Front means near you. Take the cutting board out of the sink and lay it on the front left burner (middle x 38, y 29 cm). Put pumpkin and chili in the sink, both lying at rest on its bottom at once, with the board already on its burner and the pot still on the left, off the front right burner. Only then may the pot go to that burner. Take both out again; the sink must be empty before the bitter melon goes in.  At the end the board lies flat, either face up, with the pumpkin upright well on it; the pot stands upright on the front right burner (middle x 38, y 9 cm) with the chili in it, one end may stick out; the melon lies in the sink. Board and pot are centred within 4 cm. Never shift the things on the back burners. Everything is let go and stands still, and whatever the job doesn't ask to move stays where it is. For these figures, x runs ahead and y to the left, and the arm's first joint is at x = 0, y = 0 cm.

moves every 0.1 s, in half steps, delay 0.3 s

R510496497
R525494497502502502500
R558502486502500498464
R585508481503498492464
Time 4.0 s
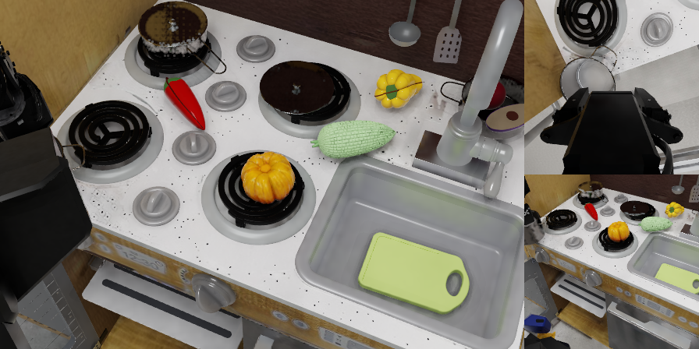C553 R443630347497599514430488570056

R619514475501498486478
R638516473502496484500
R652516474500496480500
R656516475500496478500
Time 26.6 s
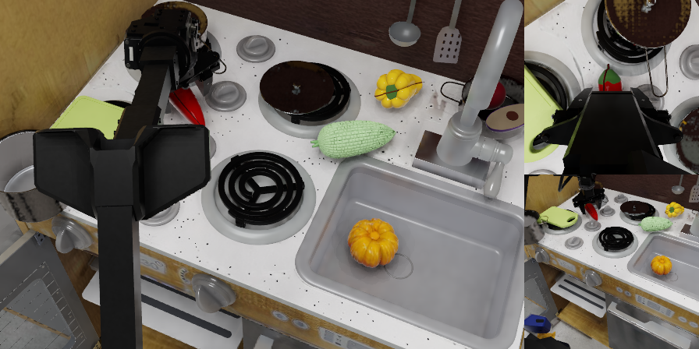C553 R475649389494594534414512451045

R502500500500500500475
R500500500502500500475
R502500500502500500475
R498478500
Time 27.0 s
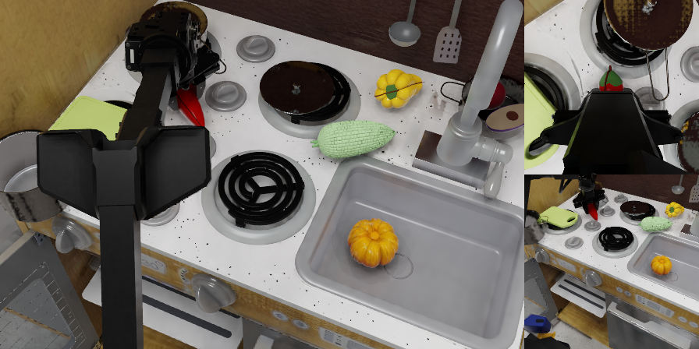C553 R475649390494594535414513451026

R498454502
R500460500
R498464502
R500476502
R502486502
R500492502
R500492502
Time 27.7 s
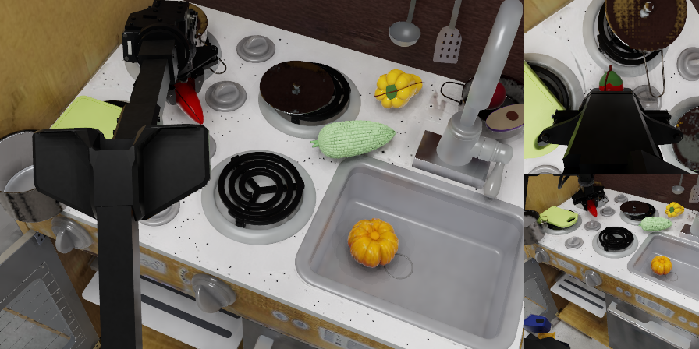C553 R474646389494594533414512451026

R500496500
R500496500
R500496500
hold
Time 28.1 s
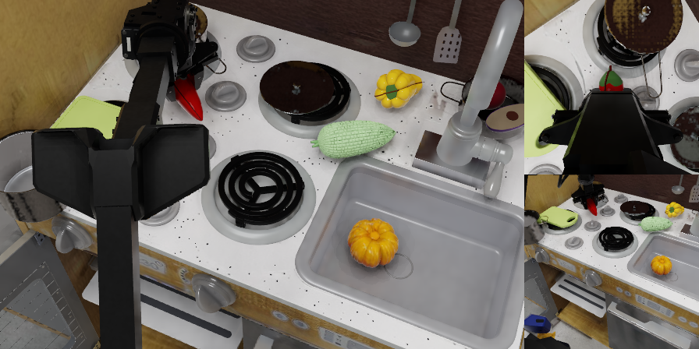C553 R474645390494594534414512451026

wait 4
R515490494502502502490
R527484489
R552478469502498502490
R569482453502494500490
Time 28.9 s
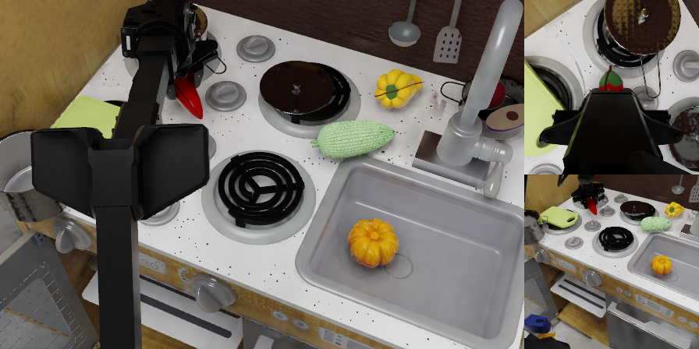C553 R474644390494594534414512451026

R600482434500490500490
R617480424500486502490
R624486415498484502490
R626490411498482502490
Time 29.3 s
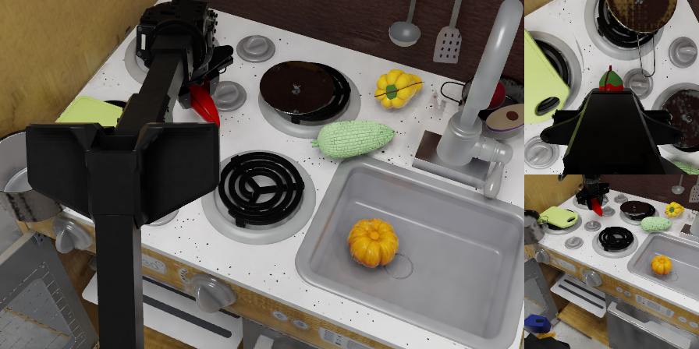C553 R479642384493594533417512446026

R624500411498482504490
R624506415498482504490
R624526415495482506490
R622546413495482508490
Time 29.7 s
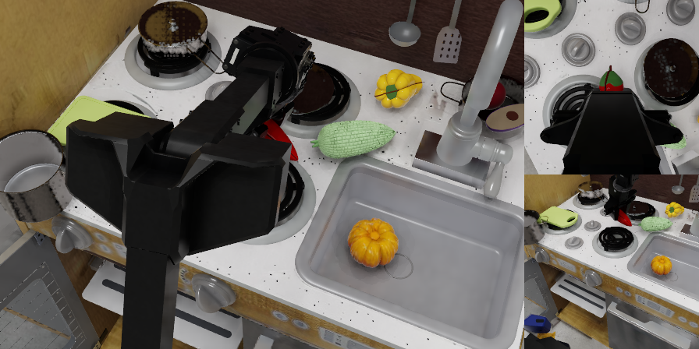C553 R502639366486595529431512429026

R621556419497484506490
R621562424499486506490
R610570431499488506490
R601574438500490504490
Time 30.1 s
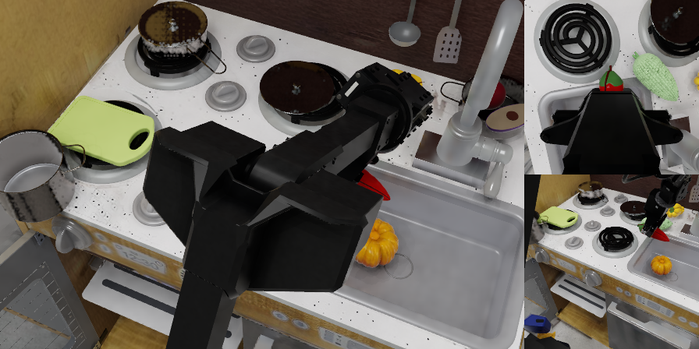C553 R524642351480595525448511415026

R573574454500496502490
R552568469500504500490
R528552485
R514538498504504500490
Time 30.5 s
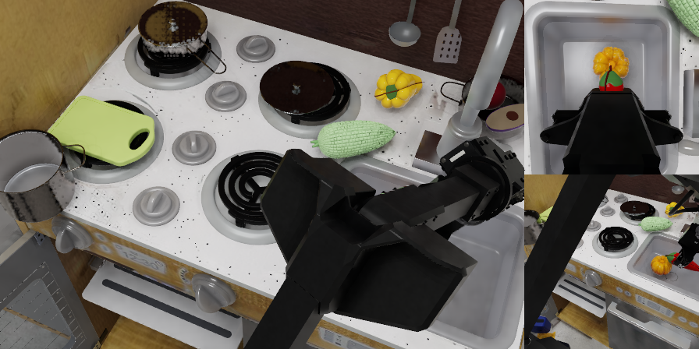C553 R542655339475595521458509410026

R508528501
R506522501
R508512501
R508506501
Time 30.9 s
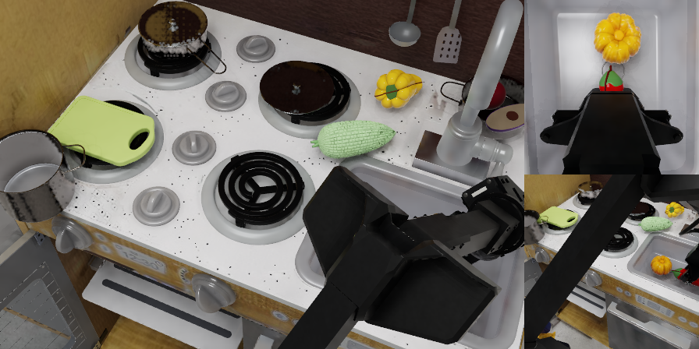C553 R547664337474595520457507410026

R508504501504502500517
R506504499502502500517
R506504499502502500514
R504504498
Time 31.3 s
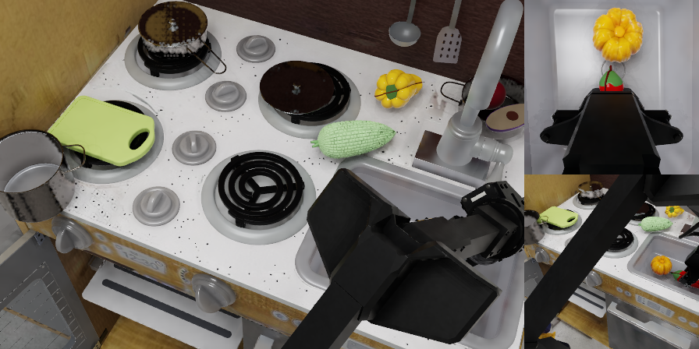C553 R547665337474595520457507410026

R502504500
hold
hold
hold
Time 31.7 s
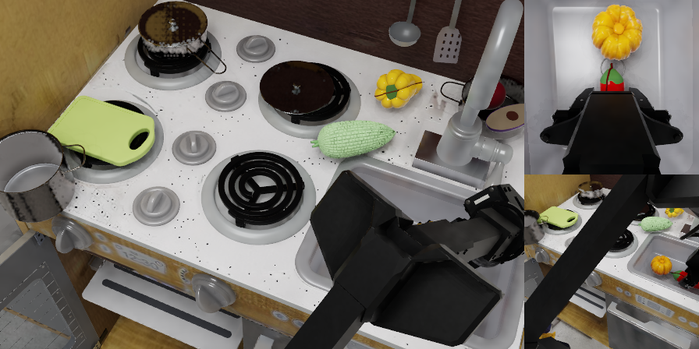C553 R547665337474594521457508410042

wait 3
R498476496
R499452494498498500500
R479448506
R462450518502500498500
R428450518498498498484
R405444520493494493484
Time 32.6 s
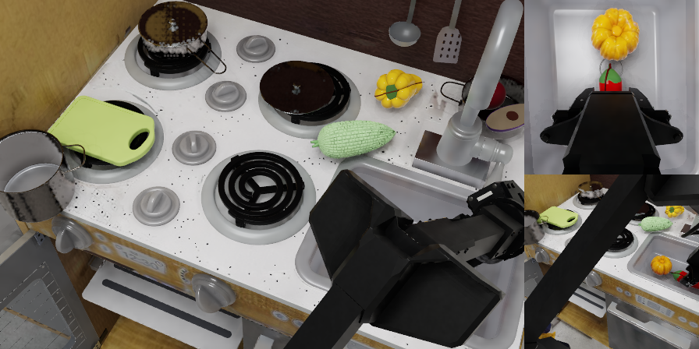C553 R548662337475594522456509411042

R382440530493492491492
R370440534493492489500
R361448535491490489500
R359452537491490487500
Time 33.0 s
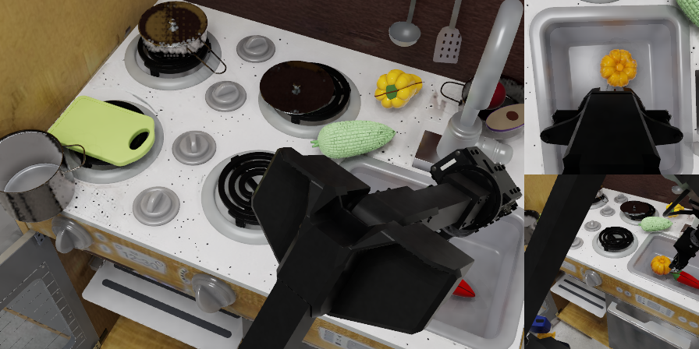C553 R538654338476595521454508412027

R355456537491488487500
R353456538491488487500
R350470532487488489500
R350484528485486488500
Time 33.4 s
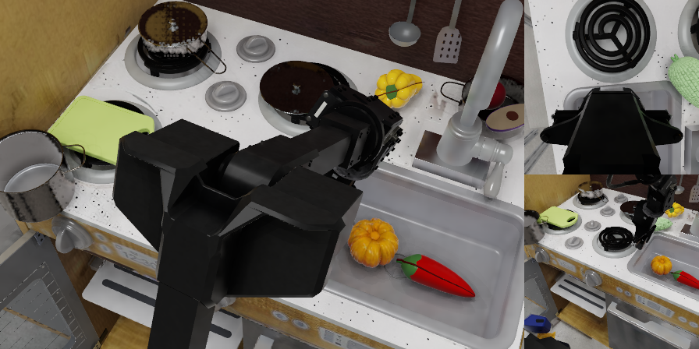C553 R513643346484598515453506412027

R352484532489488487500
R352480532491490487500
R350482530491488489500
R352488526489488489500
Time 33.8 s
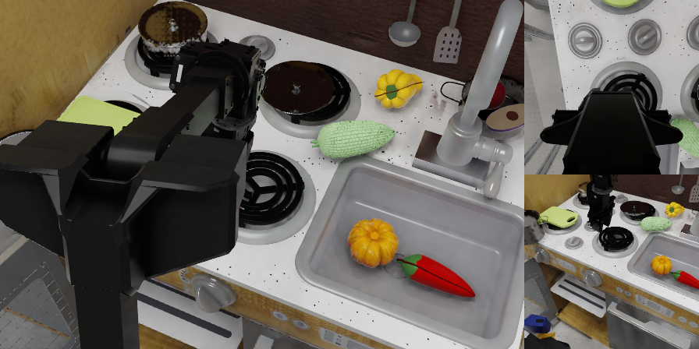C553 R487637352491599507455503411027

R360492525491492489500
R367496524495492491500
R394500515497492494500
R419504507498494496500
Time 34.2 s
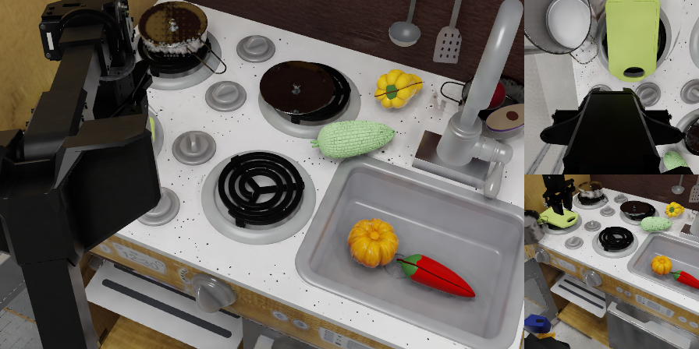C553 R461632360497600502457501410027

R453510503
R475516503500498498500
R490512499
R496506498
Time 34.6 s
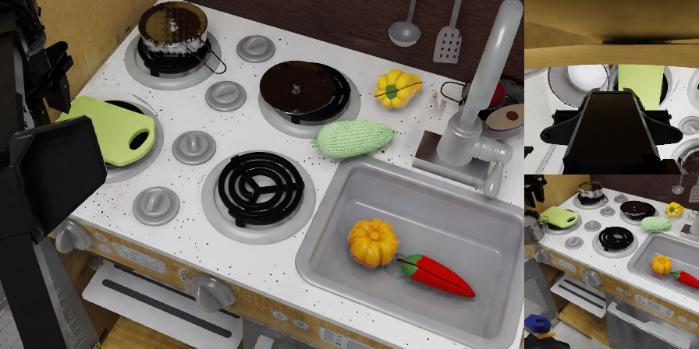C553 R442631364498600501460500408027

hold
hold
hold
R496498498
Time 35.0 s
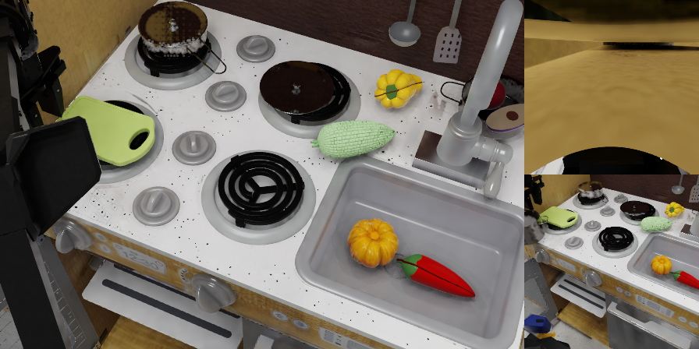C553 R441633364499600500460500408027

R496498498
hold
hold
hold
hold
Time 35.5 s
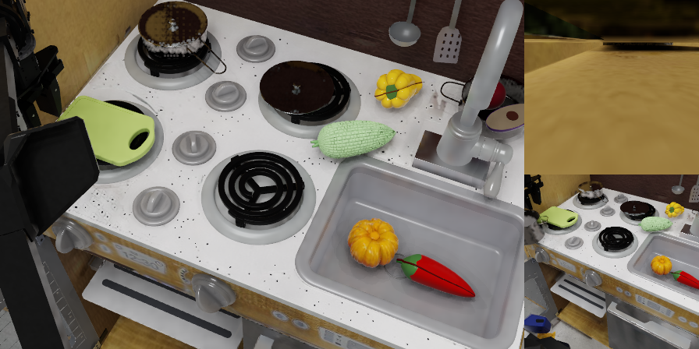C553 R440633364499600501460500408027

R500520496
R503540492498500498500
R501542492
R501540494
R500530496
R502524496
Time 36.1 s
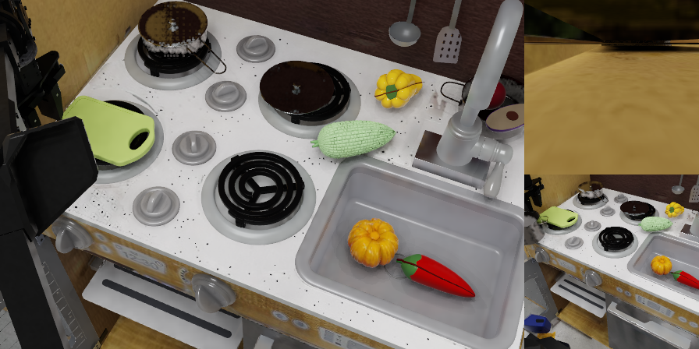C553 R440636364499600502460501408027

R502516496498500500474
R502508496498500500474
R502506496498502500488
R502504498498500500495
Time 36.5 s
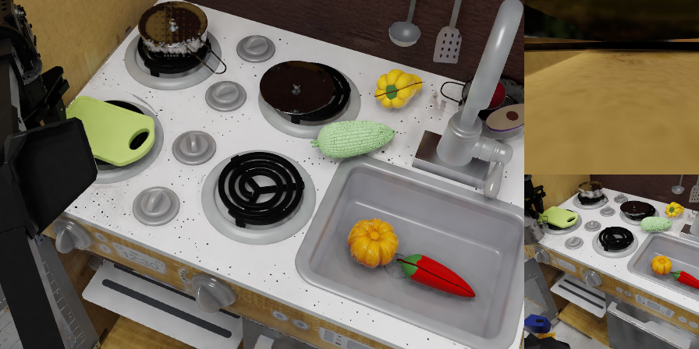C553 R440640364500600501460501408027

R504504498498500500495
R504504498500502500495
R502480500
R500450504502500500495
R498448504
R497458506
R497468506
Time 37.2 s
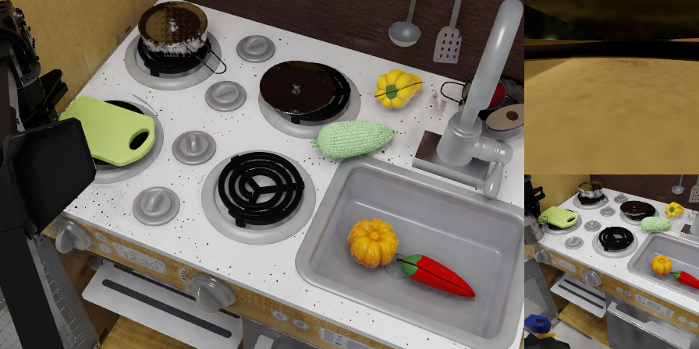C553 R440641364500600501460501408006

R497478506
R498482504
R498484504
R500484504
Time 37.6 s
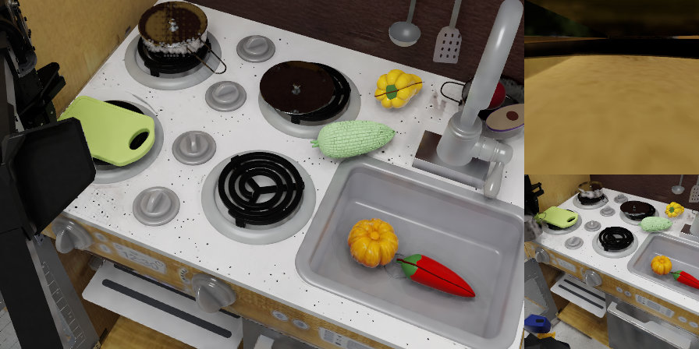C553 R440637363501600498460498408006

R500488504
R498492502
hold
hold
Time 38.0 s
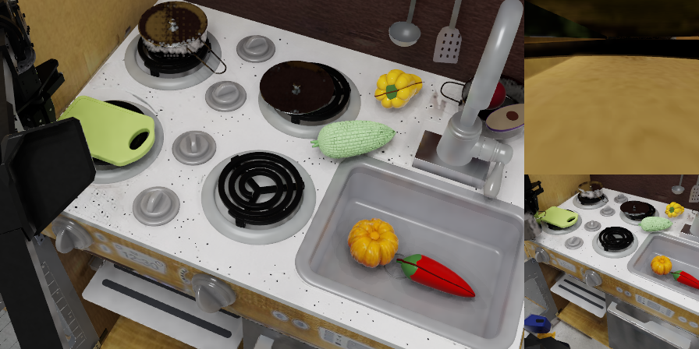C553 R440636363501600499460499408006

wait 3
R518492498
R537482496498500500495
R571472498
R603474499500500500495
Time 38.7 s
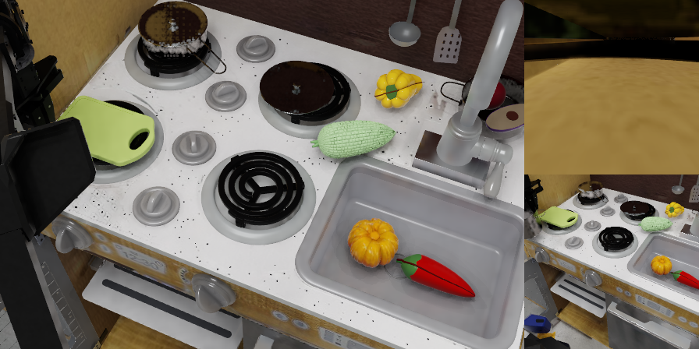C553 R440635363500600500460500408006

R637484503
R654490505
R659512503498506500495
R661530501496508500495
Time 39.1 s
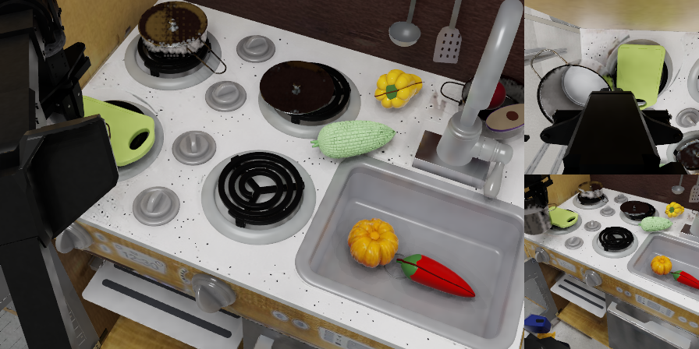C553 R452629363501600499463500407006

R655532501496506500495
R651530502498506500495
R621528499500506500495
R597526496
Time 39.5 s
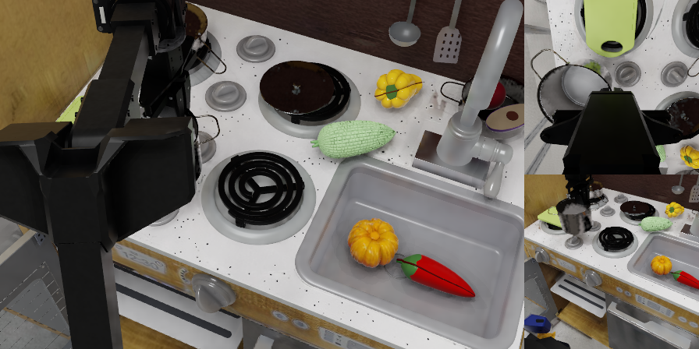C553 R480629364500600500463500407006

R565520495
R543518497
R521522496498500500495
R509526495
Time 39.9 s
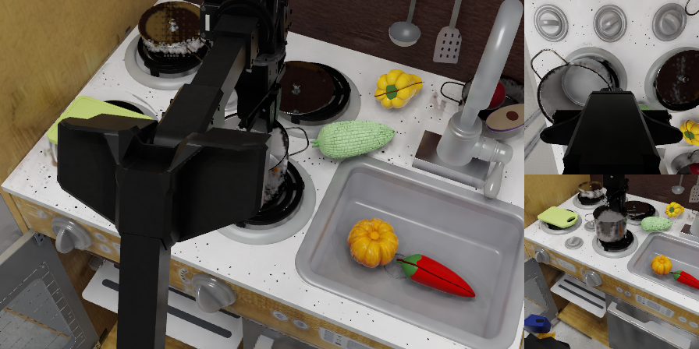C553 R501634364500600499460499408006

R504520496
R504514498
R504514498498498500521
R504514498498498500521
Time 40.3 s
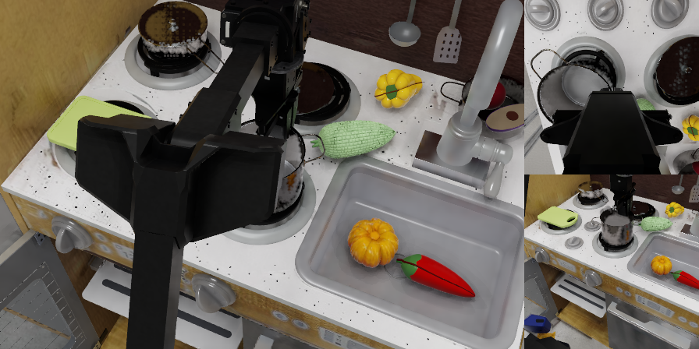C553 R504635363500600499460499409006

R502512496498498500515
R502506498
R500506498
R502506498
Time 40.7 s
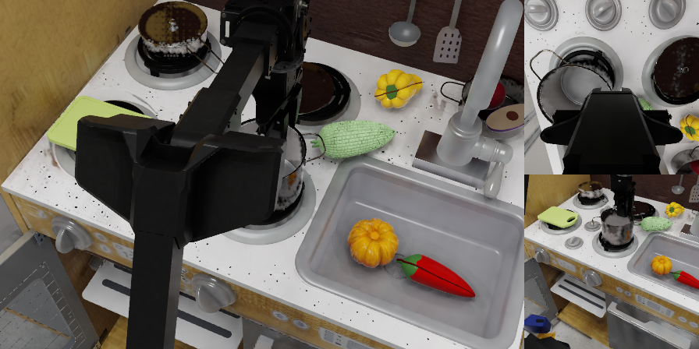C553 R504635364501600500460501408025

R500504498
hold
hold
hold
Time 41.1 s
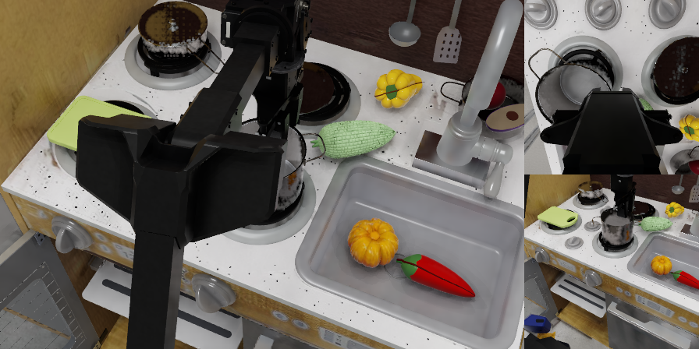C553 R505635364501600500460501408026

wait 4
R500466502502500500500
R502434504504500500500
R513434493502500498500
R528446485502502496500
R564466465497504488520
R594482448494506481520
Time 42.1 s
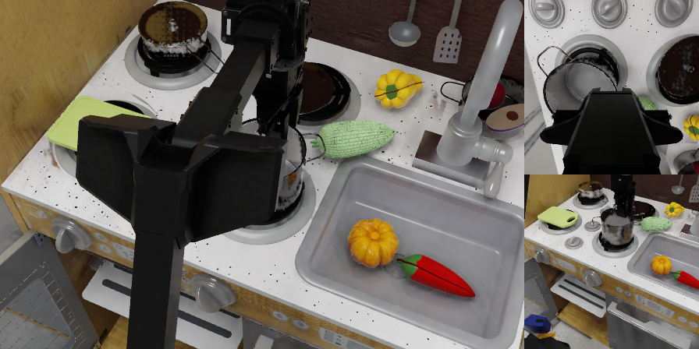C553 R505633362500600497461497408026

R608526433489512475510
R613566424483516470500
R594592428481514472500
R581604438485512472500
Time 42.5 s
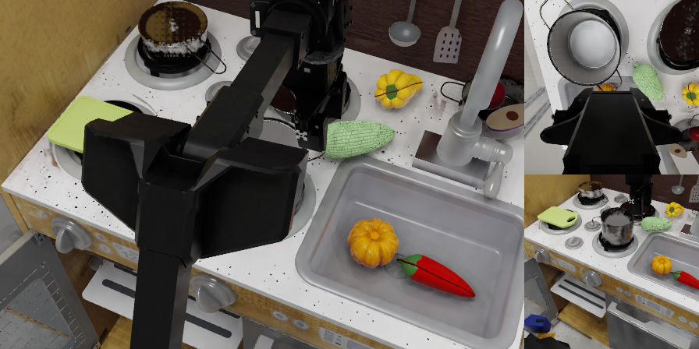C553 R518628356512599494460499408045

R558606450488508481500
R542600460491506489500
R530568479496506496500
R519546488
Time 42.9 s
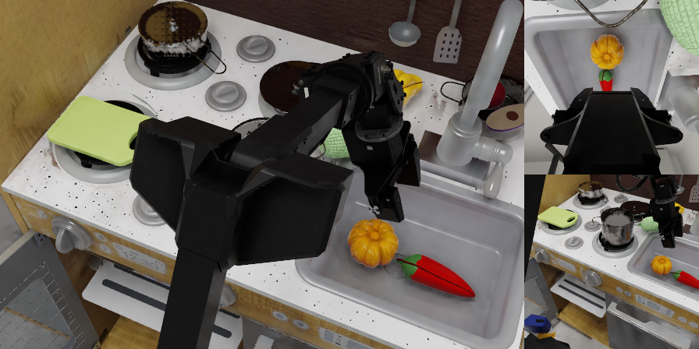C553 R537644344533593485455502411045

R512520497
R506506501
R504498504
R501496506
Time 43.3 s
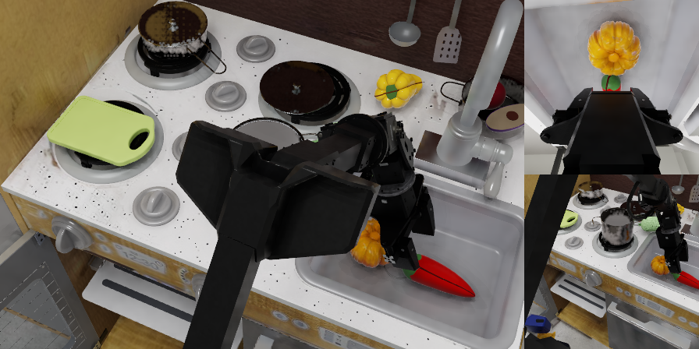C553 R542657339535591480453499412045

R501496506
R504496504
R502498504
hold
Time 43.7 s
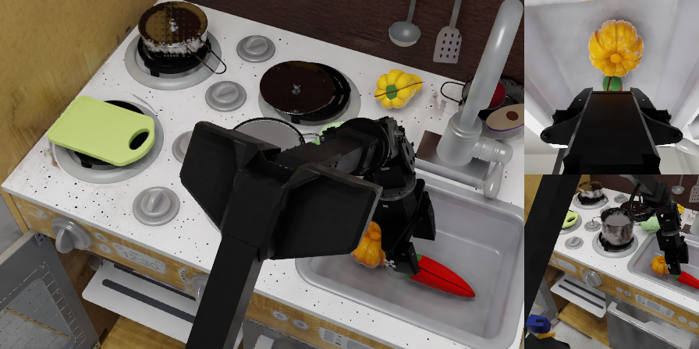C553 R542658339535591480452498412045

hold
hold
hold
R506518497502500498500
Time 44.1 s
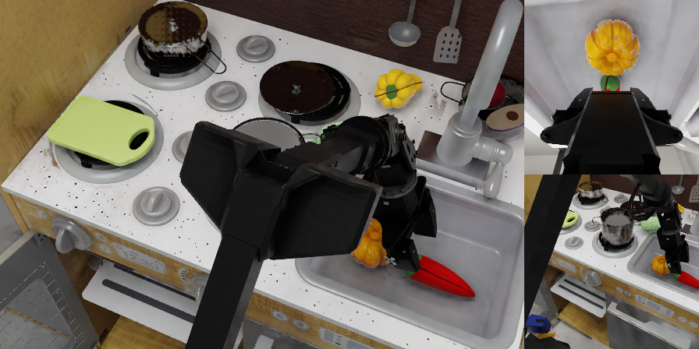C553 R543658339535591480452500412045

R513534493
R514542485
R514540483
R511528489
R509520495
R504510498498500500460
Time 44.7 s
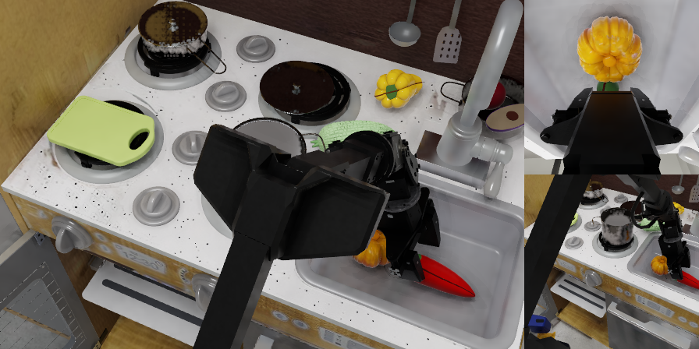C553 R545663339536591482452502412045

R500504498498500500460
R500502498500500500470
R500500498500500500473
R500500496498500500473
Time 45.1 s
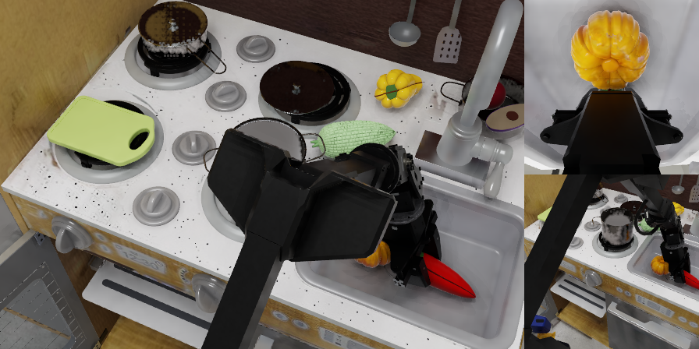C553 R546667338536591481452501412031

R500502496498500500473
R496474496500500502490
R493448493500502504490
R495450493
R496450500
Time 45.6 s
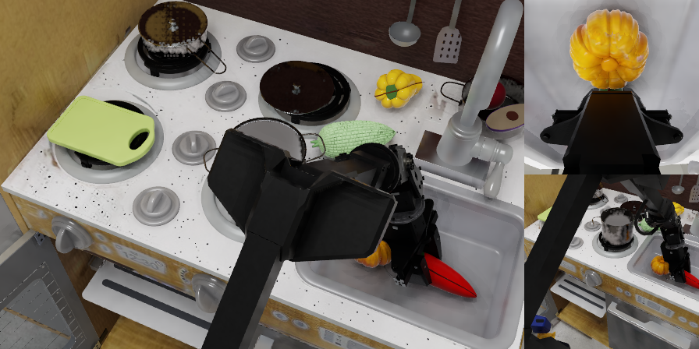C553 R547666338537591481452501412028

R494476497
R494492495
R494498495
R494498495
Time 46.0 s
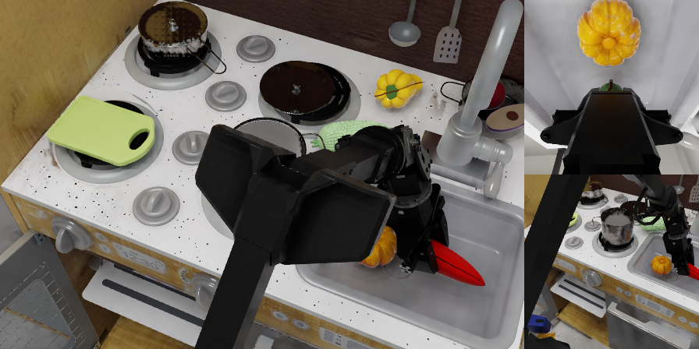C553 R547658338537591482452502412028

R494498495
R494498497
R496500498
hold
hold
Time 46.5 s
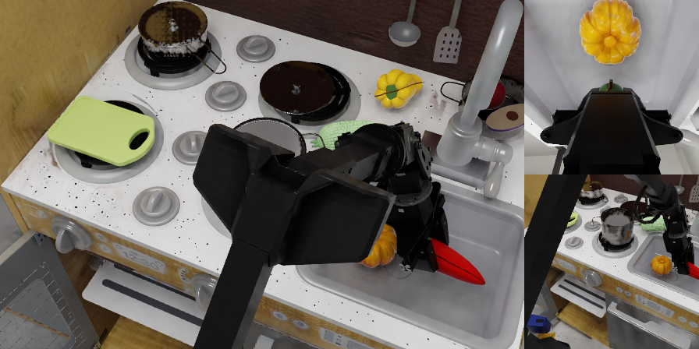C553 R547658338536591481452501412028

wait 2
R487480505498498500490
R475460509500496500490
R451430521506496505490
R431410525507498511490
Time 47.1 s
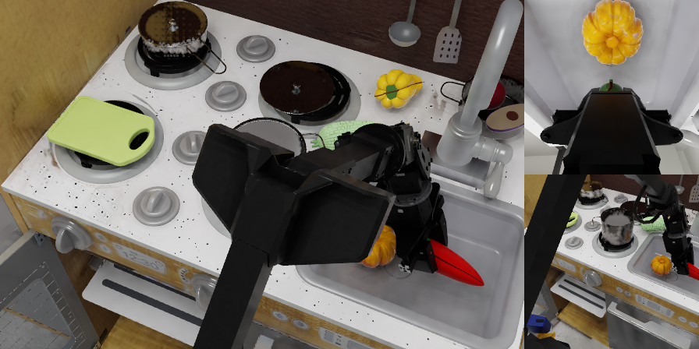C553 R546657337535591480452500412028

R409398541519494526490
R398394551532494540490
R394398551535496546490
R392404549535498550490
